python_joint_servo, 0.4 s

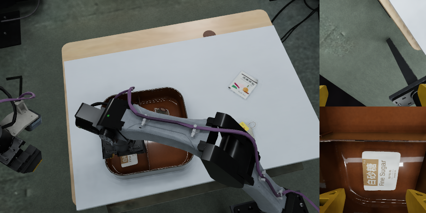R joints 56 129 109 -68 0 59, 247 58 56, 2 3 -100, -4 -100 -3, 61. L joints 0 88 81 -83 0 41, 260 312 170, -1 0 -100, -65 -76 0, 92. Camera -3 8 852, 41 -9 -91, -21 -98 0
right.servo_j([0.979, 2.255, 1.904, -1.192, 0.001, 1.022])
right.gripper.move(0.061)
left.servo_j([0.002, 1.541, 1.412, -1.451, -0.003, 0.713])
left.gripper.move(0.092)

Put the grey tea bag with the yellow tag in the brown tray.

right.servo_j([0.954, 2.134, 1.880, -1.334, 0.002, 1.006])
left.gripper.move(0.093)
